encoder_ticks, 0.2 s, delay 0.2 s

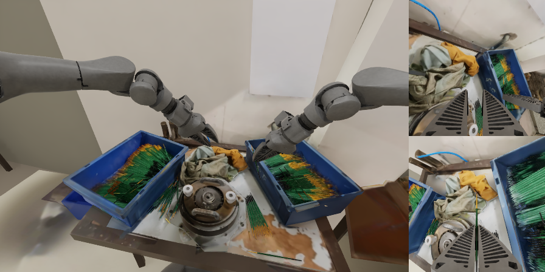R joints 41 -73 -120 -107 145 -42 -31, 404 -190 205, 33 38 -87, 4 -92 -38, 3. L joints -31 51 107 -100 -152 33 26, 444 -12 258, 31 -59 -75, -19 -81 56, 31. Base. Camera -116 26 636, 85 -1 -53, 0 -100 2
2519,1223,681,825,3700,1572,1697,3,1694,2632,3266,915,314,2429,2339,31,0,0,2048

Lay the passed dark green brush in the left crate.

2489,1246,689,766,3712,1672,1716,0,1694,2632,3266,915,314,2429,2339,32,0,0,2048
